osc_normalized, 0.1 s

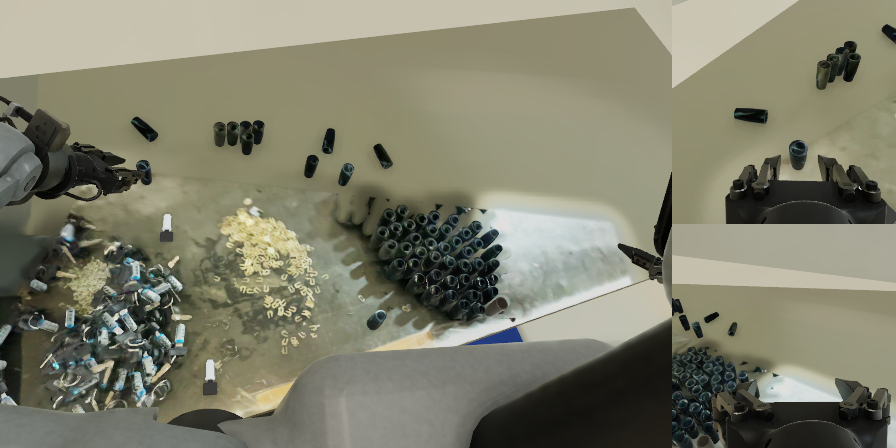R 294 -459 240, 76 30 -58, 37 -93 0, 89. L 512 342 76, 51 -41 -75, -63 -78 0, 44. Camera 2 202 869, 44 -23 -87, -11 -97 20

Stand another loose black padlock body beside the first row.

[0.000, 0.000, 0.000, 0.000, 0.000, 0.000, -1.00, 0.034, -0.029, -0.050, 0.000, 0.000, 0.000, 0.01]
